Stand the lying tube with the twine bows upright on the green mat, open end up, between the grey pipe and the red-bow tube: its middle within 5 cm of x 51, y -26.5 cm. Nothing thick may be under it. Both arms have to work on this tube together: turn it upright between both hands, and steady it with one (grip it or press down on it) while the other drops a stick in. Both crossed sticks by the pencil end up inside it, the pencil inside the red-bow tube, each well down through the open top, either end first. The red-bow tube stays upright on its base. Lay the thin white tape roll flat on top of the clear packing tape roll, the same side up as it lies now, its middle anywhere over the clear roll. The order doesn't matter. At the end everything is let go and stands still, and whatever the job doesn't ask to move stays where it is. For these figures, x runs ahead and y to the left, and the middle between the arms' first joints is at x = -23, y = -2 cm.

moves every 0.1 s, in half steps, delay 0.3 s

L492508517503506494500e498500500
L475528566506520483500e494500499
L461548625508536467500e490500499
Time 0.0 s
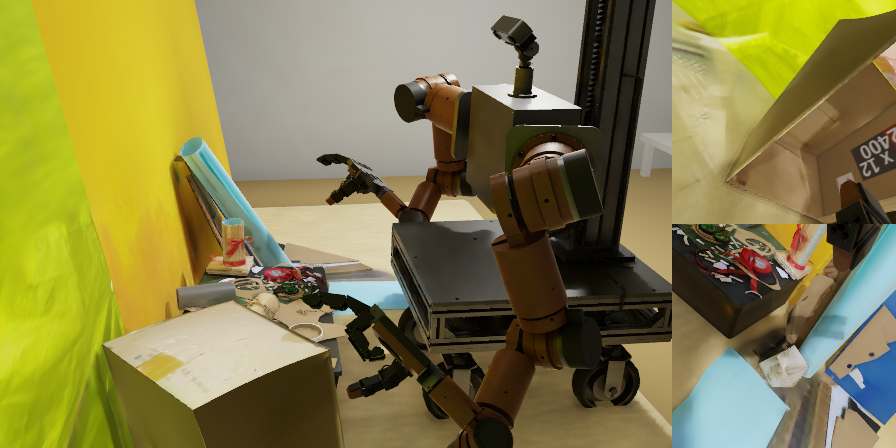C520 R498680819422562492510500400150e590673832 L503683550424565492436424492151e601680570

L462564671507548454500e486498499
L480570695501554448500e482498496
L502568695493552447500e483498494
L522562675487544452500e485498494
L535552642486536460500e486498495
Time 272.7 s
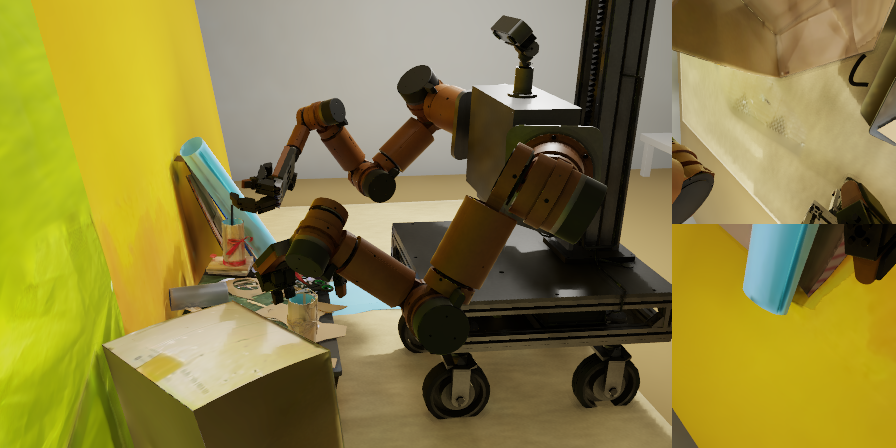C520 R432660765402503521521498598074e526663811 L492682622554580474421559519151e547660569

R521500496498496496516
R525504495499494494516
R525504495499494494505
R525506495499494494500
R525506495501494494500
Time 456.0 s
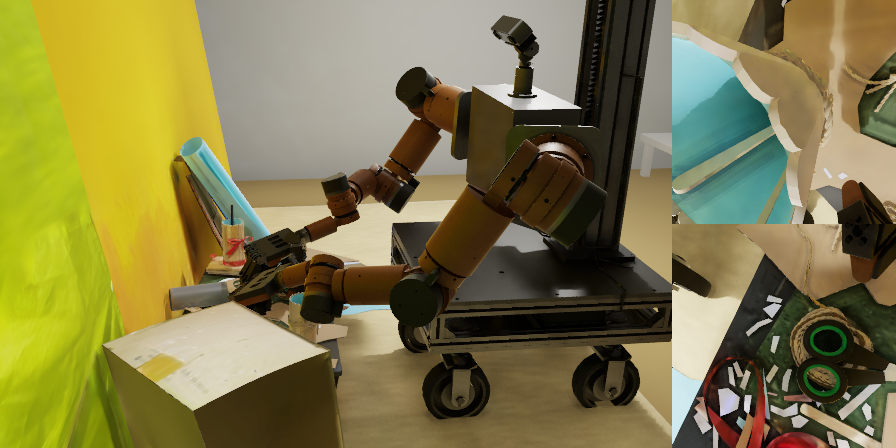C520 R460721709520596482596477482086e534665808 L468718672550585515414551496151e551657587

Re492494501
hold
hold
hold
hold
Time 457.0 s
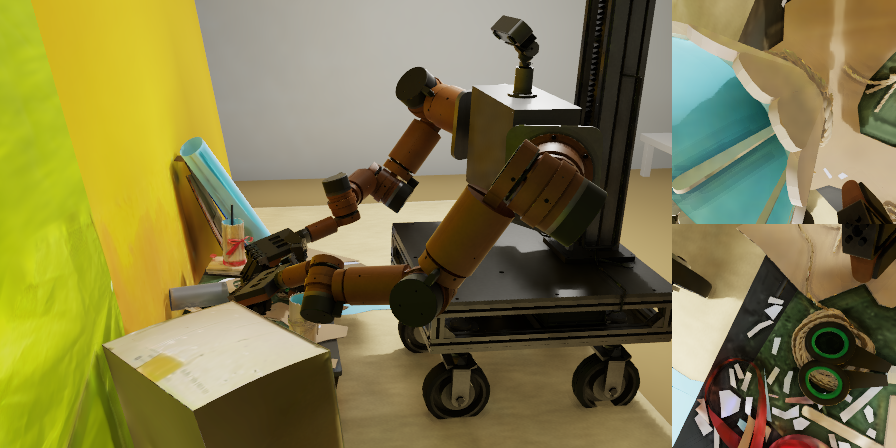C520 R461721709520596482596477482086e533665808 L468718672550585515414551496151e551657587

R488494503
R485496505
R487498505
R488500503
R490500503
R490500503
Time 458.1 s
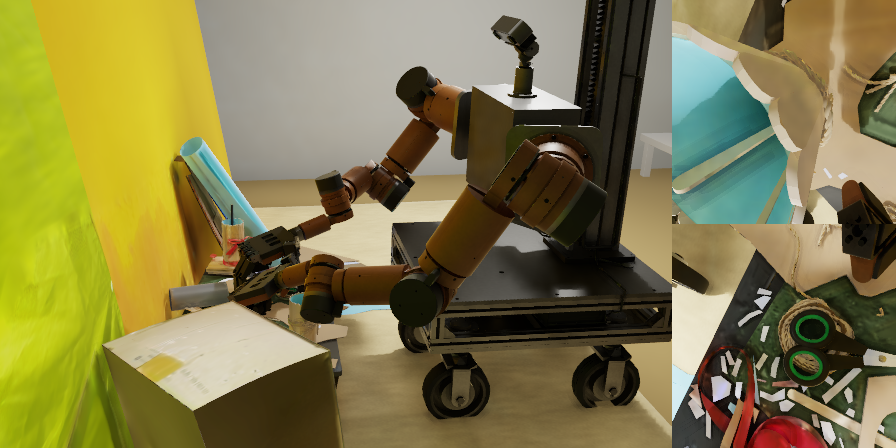C520 R455720710520596482596477482086e530663808 L468718672550585515414551496151e551657587

R494500501
R494500501
hold
R498502502
R498504502
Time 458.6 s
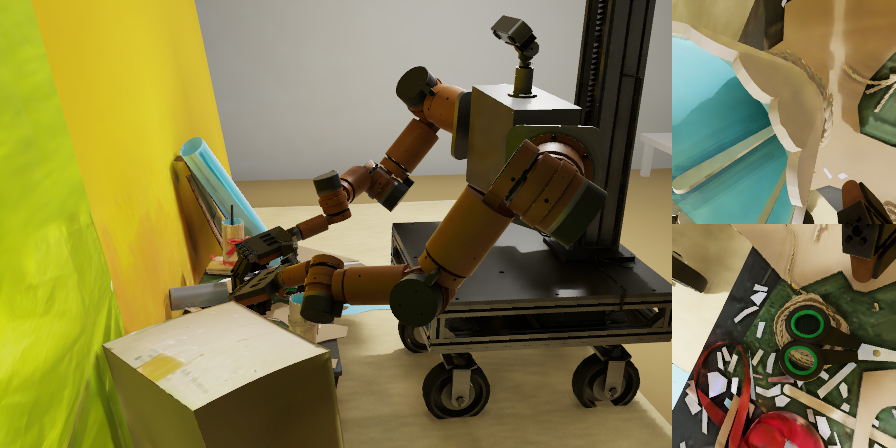C520 R454720710520596482596477482086e530663808 L468718672550585515414551496151e551657587

R496504502
R496504502
R498504500
R500504500
R500504500
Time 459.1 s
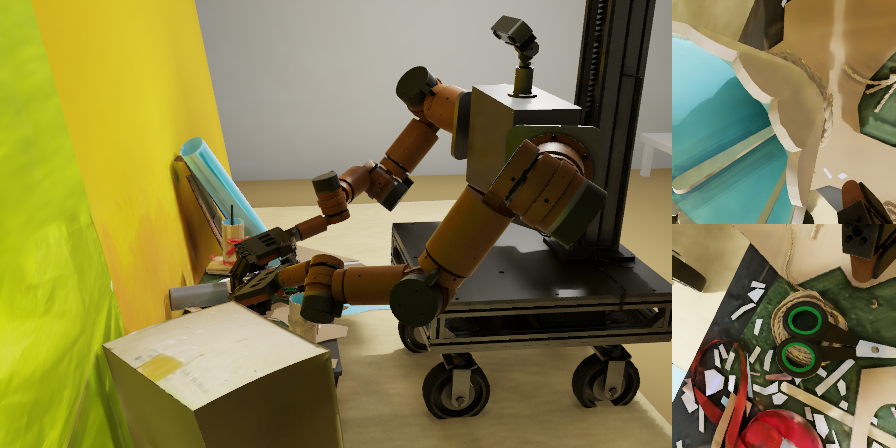C520 R453720711520596482596477482086e529663808 L468718672550585515414551496151e551657587

R500504500
R500504500
hold
hold
hold
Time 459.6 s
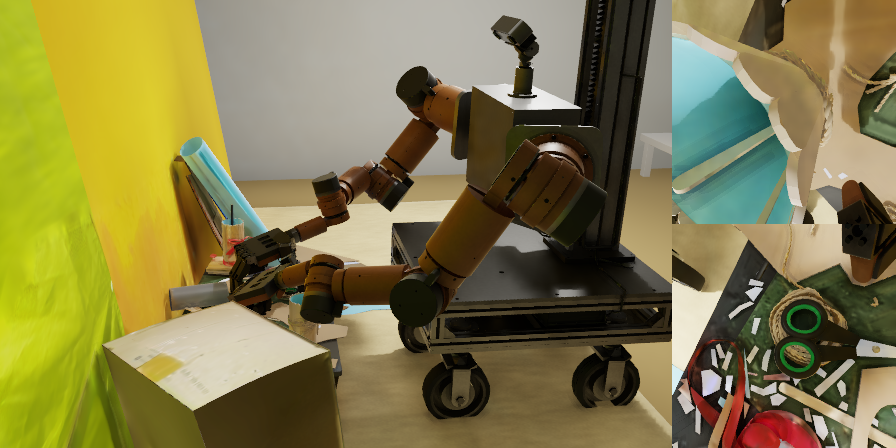C520 R453721711520596482596477482086e530663808 L468718672550585515414551496151e551657587

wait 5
R504500500
R508498499
R510498497
R510500499
R510500499
R510500497
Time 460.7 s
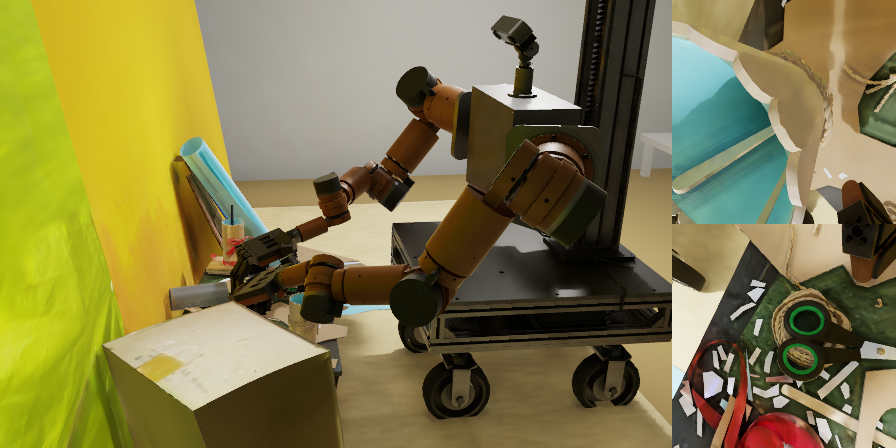C520 R454722710520596482596477482086e530663808 L468718672550585515414551496151e551657587

R508500497
R508500499
R506500499
R506500499
R506498499
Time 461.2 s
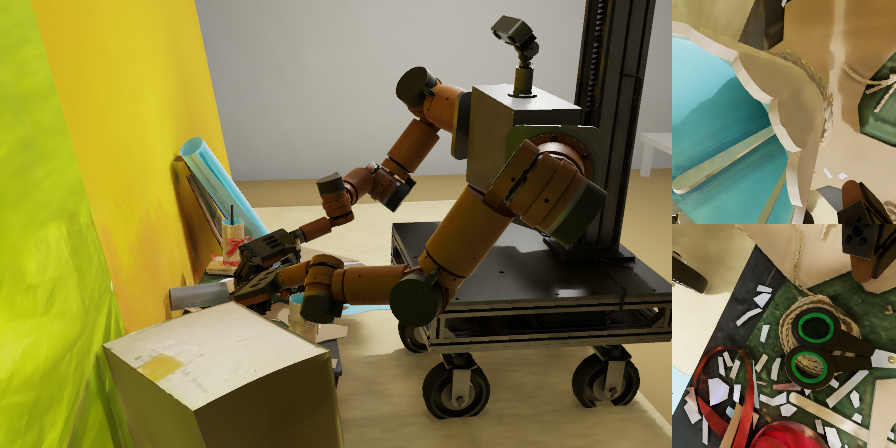C520 R456722710520596482595477482086e531664808 L468718672550585515414551496151e551657587

R506500499
R504500496
R504500496
R504498498
R504498498
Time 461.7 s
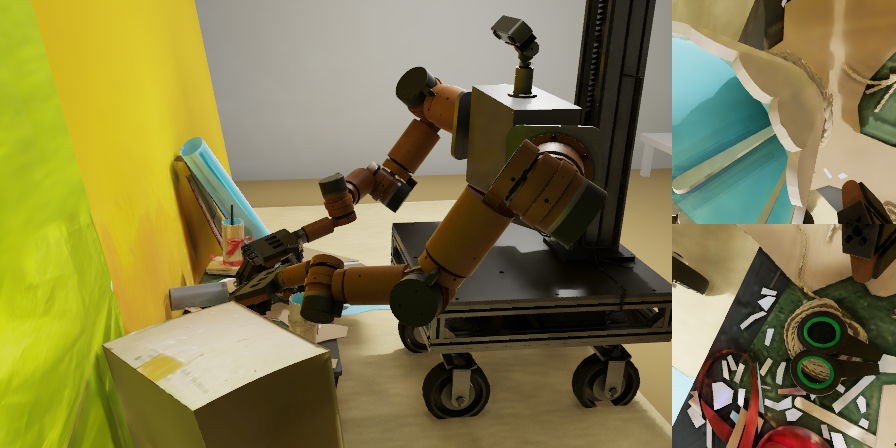C520 R458722710520596482596477482086e532664808 L468718672550585515414551496151e551657587

R504500498
R504500498
R504500498
R504500498
hold
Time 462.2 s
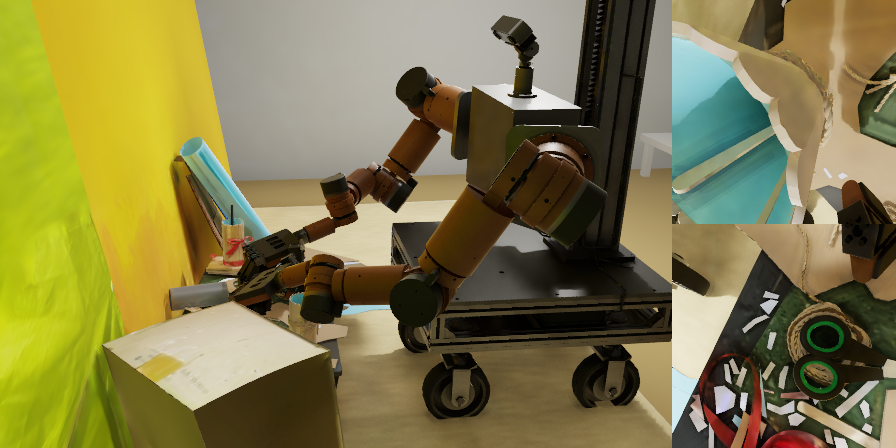C520 R459722709520596482596477482086e533665808 L468718672550585515414551496151e551657587

R504500498
R504500498
R504498498
R504498498
hold
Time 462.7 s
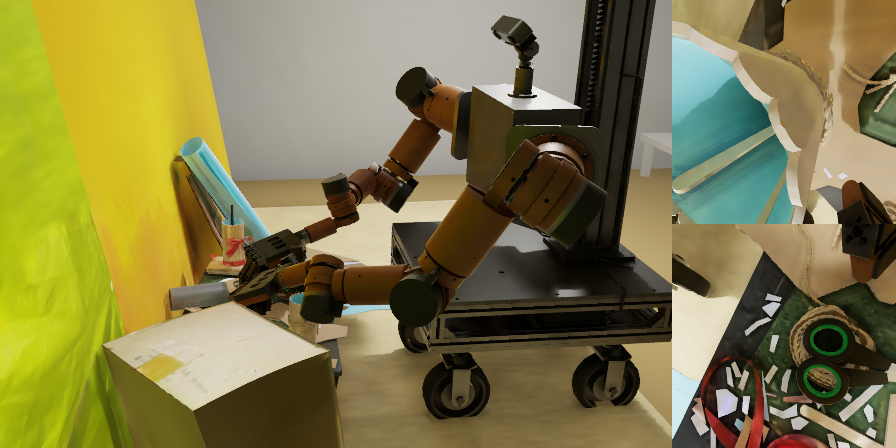C520 R460722709520596482596477482086e533665808 L468718672550585515414551496151e551657587

hold
hold
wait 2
R500492500500500500485 L502496498
R500484500500500500485 L504494496498504500500
R490482499501500506461 L507496493496506502500
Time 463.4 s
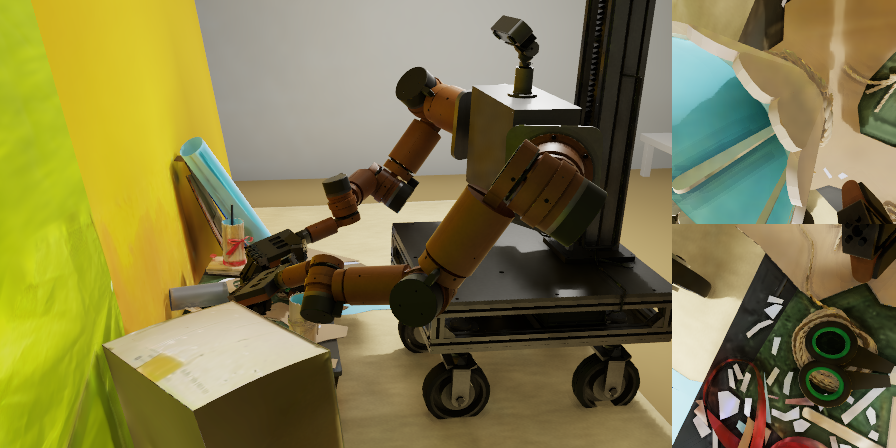C520 R461722709520596482596477482086e533665808 L468718672550585515414551496151e551657587

R480482498505498511461 L507494491496506502500
R486488497505498509500 L507496493498506502500
R482492498505498513500 L507498493496508502500
R476496498506498517500 L511500489494508499500e500502498
R482498496505500511500 L507498493496506500500e504504500
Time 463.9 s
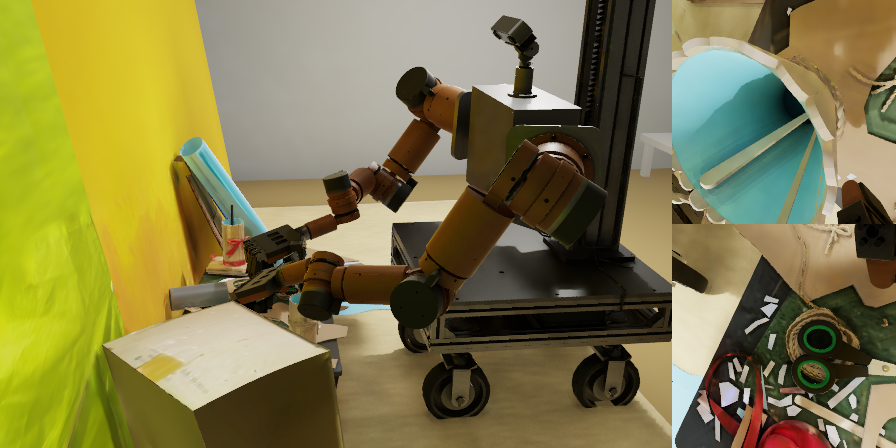C520 R458718708516598485597482482032e532664808 L469717671550586511414551498151e551658586

R482500496505498511500 L507502495498506502500
R476502498507498515500 L507504493498506502500
R480504498507498513500 L507504493498506500500
R484506496505498511500 L505502494
R482506498505498511500 L502502496498502500500
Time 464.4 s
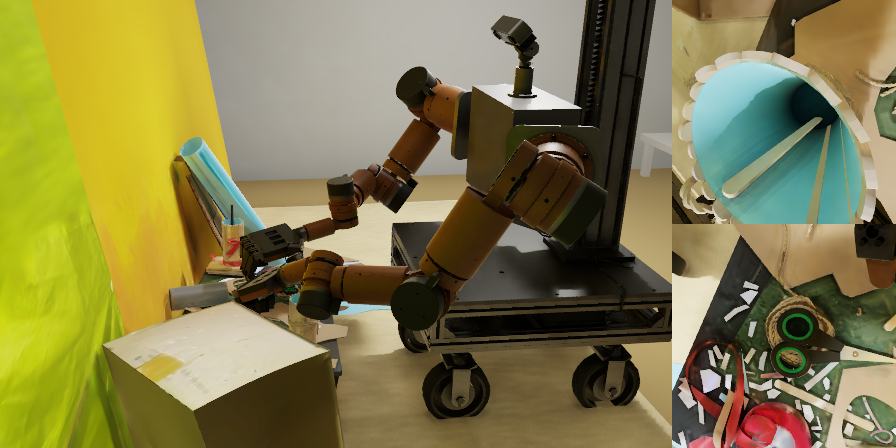C520 R453717708503599490598495483032e532664805 L472717669550587505413550502150e551658585

R482506498505498511500e492490485 L502504498
R484506498503500508500
R486506499505500509500 L500502498
R488508499503498506500
R490508499503498506500
